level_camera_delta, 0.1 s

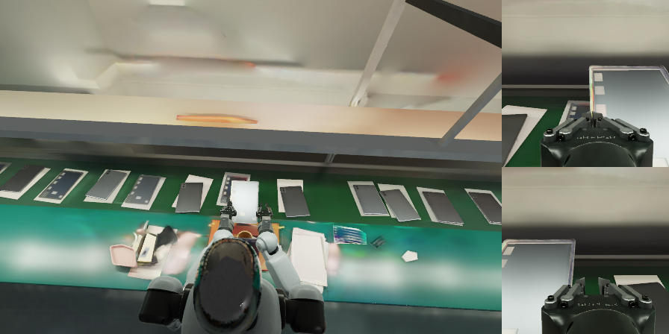R 102 1056 674, 3 30 95, 100 1 -3, 22. L -96 1074 690, 4 31 95, 100 0 -4, 3. Camera 1274, 2 74 67, 100 -2 0

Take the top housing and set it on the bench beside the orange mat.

R557499490501498499503 L456499496501500501497
